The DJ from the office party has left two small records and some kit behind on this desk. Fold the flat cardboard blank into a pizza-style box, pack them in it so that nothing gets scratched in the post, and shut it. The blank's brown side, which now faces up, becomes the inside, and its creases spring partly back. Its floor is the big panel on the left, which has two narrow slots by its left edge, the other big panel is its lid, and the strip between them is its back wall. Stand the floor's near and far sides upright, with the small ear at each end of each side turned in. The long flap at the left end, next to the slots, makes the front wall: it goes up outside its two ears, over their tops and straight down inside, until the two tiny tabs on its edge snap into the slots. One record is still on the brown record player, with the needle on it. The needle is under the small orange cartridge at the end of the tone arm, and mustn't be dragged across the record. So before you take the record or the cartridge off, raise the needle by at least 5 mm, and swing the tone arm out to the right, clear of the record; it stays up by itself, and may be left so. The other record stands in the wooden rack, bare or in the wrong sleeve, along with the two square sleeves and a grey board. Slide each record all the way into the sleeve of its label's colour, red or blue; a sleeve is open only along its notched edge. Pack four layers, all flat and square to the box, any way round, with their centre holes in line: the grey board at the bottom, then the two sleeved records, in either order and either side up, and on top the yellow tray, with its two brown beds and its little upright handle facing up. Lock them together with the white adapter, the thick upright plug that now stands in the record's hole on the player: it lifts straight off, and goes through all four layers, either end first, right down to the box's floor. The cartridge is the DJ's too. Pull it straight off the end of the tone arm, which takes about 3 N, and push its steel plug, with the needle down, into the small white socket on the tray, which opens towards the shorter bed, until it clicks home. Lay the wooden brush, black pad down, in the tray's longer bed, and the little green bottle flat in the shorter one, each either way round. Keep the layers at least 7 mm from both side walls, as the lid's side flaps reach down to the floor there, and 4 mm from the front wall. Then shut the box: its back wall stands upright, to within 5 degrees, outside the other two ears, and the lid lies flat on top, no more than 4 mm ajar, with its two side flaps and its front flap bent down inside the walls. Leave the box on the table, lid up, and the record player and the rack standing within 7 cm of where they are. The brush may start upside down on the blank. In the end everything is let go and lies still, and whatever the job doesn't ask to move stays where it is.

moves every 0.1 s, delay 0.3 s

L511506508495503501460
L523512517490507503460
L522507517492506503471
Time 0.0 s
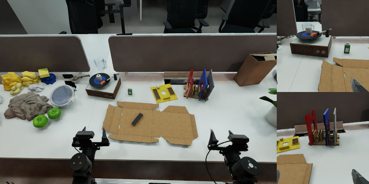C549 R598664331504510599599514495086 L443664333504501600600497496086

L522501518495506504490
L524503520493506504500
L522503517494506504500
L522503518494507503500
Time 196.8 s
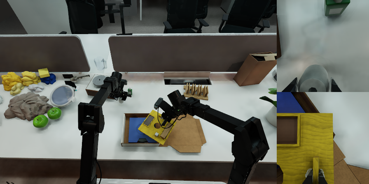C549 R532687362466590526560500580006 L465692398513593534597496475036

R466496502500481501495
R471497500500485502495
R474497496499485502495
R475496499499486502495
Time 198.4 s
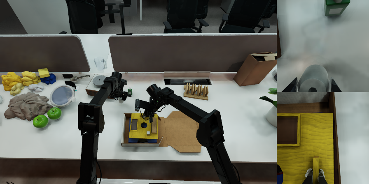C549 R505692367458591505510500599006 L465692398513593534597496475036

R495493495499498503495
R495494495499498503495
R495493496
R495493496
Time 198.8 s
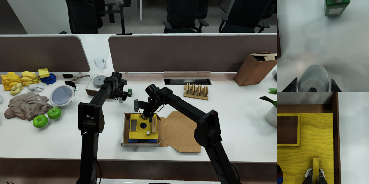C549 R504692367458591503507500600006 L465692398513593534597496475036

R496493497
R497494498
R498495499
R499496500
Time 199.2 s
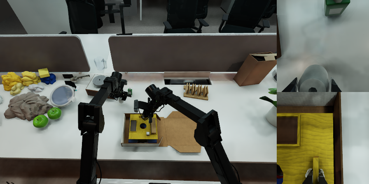C549 R503692366457590502506501600006 L465692398513593534597496475036

R500498500
hold
hold
hold
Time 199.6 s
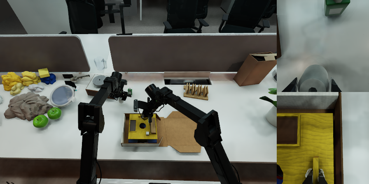C549 R502691366456590502506501600006 L465692398513593534597496475036

hold
R500510499
R499518499499500500495
R498522501
R497522502
R498520501 L496488492
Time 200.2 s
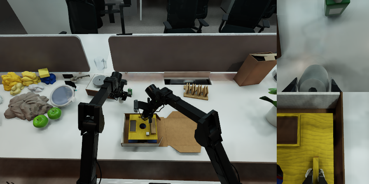C549 R502692366456590501506501600006 L465692398513593534597496475036

R499515500 L493476484
R499509501 L491470482
R499507501500500500514 L488476477
R499506500499500500512 L486485469
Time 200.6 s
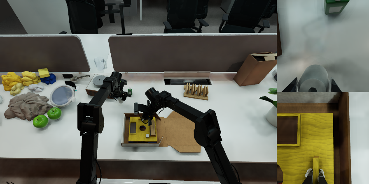C549 R502698366456590501505502600006 L465689396513593534597496475036

R500506500499500500509 L485487467
R501496500 L490487467
R502486501 L495489466
R502479500 L498490466
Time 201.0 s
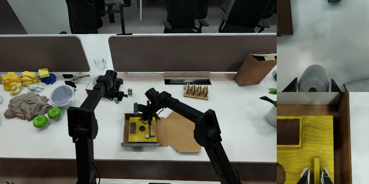C549 R501698366455589501505502600016 L460680387513593534597496475036

R513481498497504497500 L510496470
R524482496495508496500 L522502473
R530482497494510495500 L528506475
R534488498494511495500 L529507479
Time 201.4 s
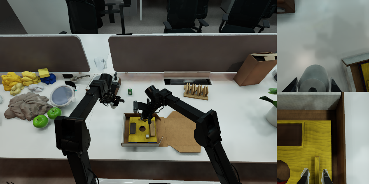C549 R502693365455589500505502600016 L458674374513593534597496475036

R538494496494511494500 L530508483
R540496496494511494500 L531510484
R540495496495511494500 L531510484
R539495496494511494500 L532510484500498500490
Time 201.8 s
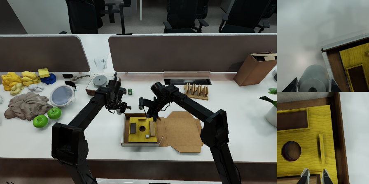C549 R512687363458591498516509598016 L469676364514593533596495473036

R539496496494511494500 L532510484
R526499497496507496500 L519507490
R527499497496507496500 L519508490
R531497496495508495500 L522509489
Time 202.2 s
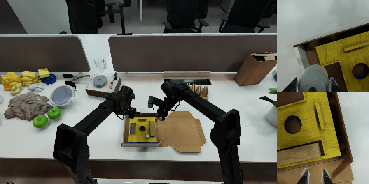C549 R525684361462592497529515594016 L481679357514593533596495473036

R536496496495509495500 L528510485
R528498497496507495500 L520509490
R522499496496506496500 L512513494
R520500496497505496500 L509515496
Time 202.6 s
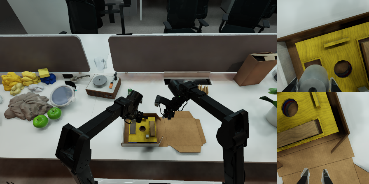C549 R536682360465593495538519590016 L491681352514593534596495473036

R521499497497505496500 L508515496
R518499498497504496500 L508513496
R515500497497504496500 L505511498
R513500498498503497500 L504510498
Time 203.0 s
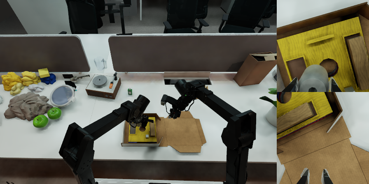C549 R543681359467594493545522587016 L496684349514593534596495474036

R512500499499503497500 L504510498
R513501498499503497500 L504510498
R513501498498503497500 L503510499
R511500499498503497500 L502508499
